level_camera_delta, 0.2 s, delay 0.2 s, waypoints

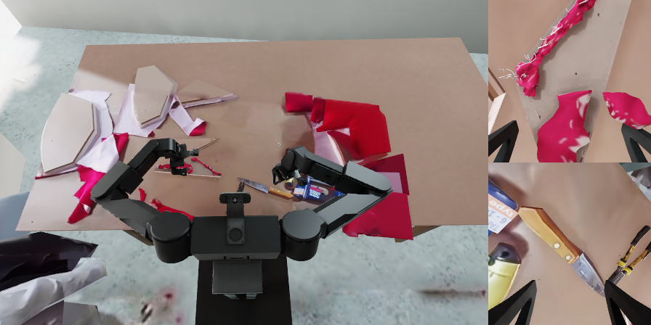R 145 1104 492, -30 92 -27, -79 -40 -47, 67. L -305 1156 598, 19 98 1, 11 -1 -99, 99. Camera 1201, -1 88 47, 100 2 0

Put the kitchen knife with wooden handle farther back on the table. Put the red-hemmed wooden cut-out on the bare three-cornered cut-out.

R490513479533449488493 L492494503501498503500
